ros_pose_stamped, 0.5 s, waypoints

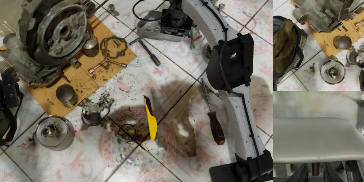R 517 -180 30, 11 -4 -99, -33 -94 0, 21. L 273 323 314, 47 0 -88, -1 -100 0, 98. Camera 26 49 862, 33 -6 -94, -18 -98 0
right_pose: {position: {x: 0.5167, y: -0.1801, z: 0.0299}, orientation: {x: 0.984, y: -0.166, z: 0.056, w: 0.010}}
right_gripper: {position: 0.0207}
left_pose: {position: {x: 0.2729, y: 0.3230, z: 0.3137}, orientation: {x: 0.970, y: -0.005, z: 0.244, w: 0.000}}
left_gripper: {position: 0.0980}

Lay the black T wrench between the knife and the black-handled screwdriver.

right_pose: {position: {x: 0.5100, y: -0.1688, z: 0.0879}, orientation: {x: 0.987, y: -0.125, z: 0.102, w: 0.002}}
right_gripper: {position: 0.0208}
left_pose: {position: {x: 0.2731, y: 0.3231, z: 0.3139}, orientation: {x: 0.970, y: -0.005, z: 0.244, w: 0.000}}
left_gripper: {position: 0.0982}
